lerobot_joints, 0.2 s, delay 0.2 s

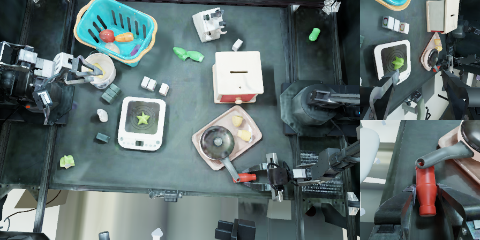R joints 81 19 56 -95 59 163, -250 -248 15, -8 87 -49, 100 9 1, 28. L joints 0 -61 60 1 38 90, 5 229 235, -2 -79 -61, -3 -61 79, 62. Camera -269 -26 942, 22 1 -98, 5 -100 0
{"right_j1.pos": 81.5, "right_j2.pos": 19.4, "right_j3.pos": 55.8, "right_j4.pos": -94.6, "right_j5.pos": 59.0, "right_j6.pos": 163.1, "right_grip.pos": 46, "left_j1.pos": -0.5, "left_j2.pos": -60.5, "left_j3.pos": 59.6, "left_j4.pos": 0.8, "left_j5.pos": 38.3, "left_j6.pos": 90.0, "left_grip.pos": 100}

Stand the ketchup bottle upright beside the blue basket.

{"right_j1.pos": 89.0, "right_j2.pos": 17.8, "right_j3.pos": 57.6, "right_j4.pos": -87.7, "right_j5.pos": 61.0, "right_j6.pos": 163.1, "right_grip.pos": 39, "left_j1.pos": -0.5, "left_j2.pos": -60.5, "left_j3.pos": 59.6, "left_j4.pos": 0.8, "left_j5.pos": 38.3, "left_j6.pos": 90.0, "left_grip.pos": 100}
